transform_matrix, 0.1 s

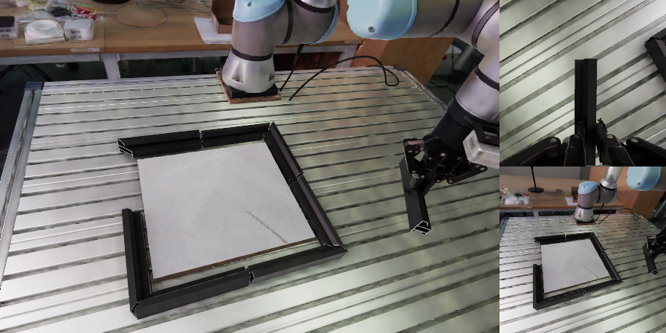R 512 154 112, 0 0 -100, -51 -86 0, 15. Camera 744 -295 494, -63 30 -72, 30 95 13
matrix: 0.860 -0.511 0.000 0.512 -0.511 -0.860 0.001 0.154 0.000 -0.001 -1.000 0.112; gripper: 0.015

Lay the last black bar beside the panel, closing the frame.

matrix: 0.912 -0.411 0.001 0.469 -0.411 -0.912 0.001 0.047 0.001 -0.001 -1.000 0.109; gripper: 0.000
